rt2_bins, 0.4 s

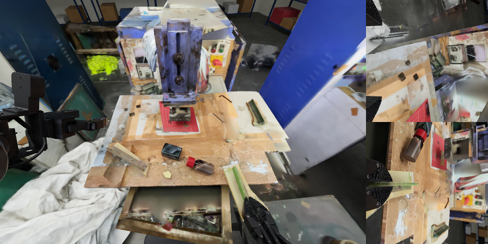R 211 -149 56, 91 12 -39, 13 -99 0, 6. L 478 350 116, 78 -18 -60, -23 -97 -2, 105. Camera 151 30 482, 63 0 -78, 0 -100 0

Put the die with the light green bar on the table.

0 163 119 124 128 127 125 255 128 128 128 128 128 128 0
